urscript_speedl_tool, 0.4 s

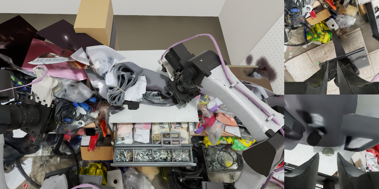R 160 624 305, -4 98 21, 85 -8 52, 29. L -268 530 181, 22 88 42, 91 -3 -42, 14. Camera 1953, 1 88 47, 100 -1 0

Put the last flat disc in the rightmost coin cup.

speedl(in_tool([0.002, 0.000, 0.016, 0.00, 0.01, -0.01]), a=5) # right
rq_move(171) # right
speedl(in_tool([0.000, 0.000, 0.000, 0.00, 0.00, 0.00]), a=5) # left
rq_move(216) # left
